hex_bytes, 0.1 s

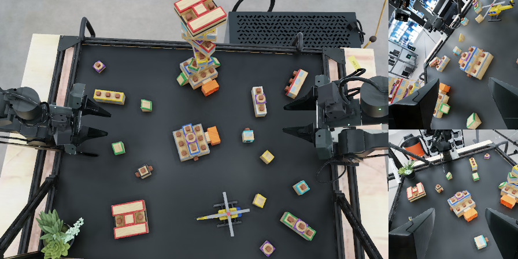R 214 657 218, -88 47 6, 19 24 95, 57. L -236 756 236, 94 33 -6, -30 73 -61, 56. Camera 959, 0 96 28, 100 0 0

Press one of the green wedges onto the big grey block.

8867CD8457BD77591A460800800800800800800467
